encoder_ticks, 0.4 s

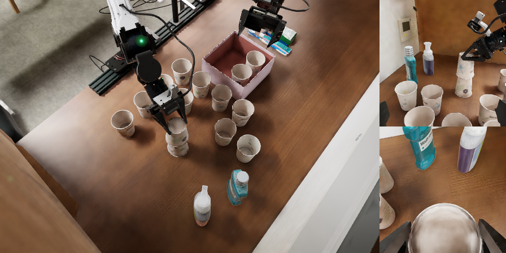R joints -25 86 50 -1 -10 -7, 397 -410 169, 76 -18 -62, -24 -97 -1, 53. L joints -23 111 62 46 53 1, 406 -68 250, 24 -97 -2, -97 -24 3, 92. Camera 665 -661 871, -30 35 -89, 76 65 0
1759,3024,2614,2036,1938,1969,53,1789,3309,2759,2573,2655,2058,92

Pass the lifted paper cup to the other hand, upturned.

1802,2955,2704,1894,1892,1932,48,1789,3309,2759,2573,2655,2058,92
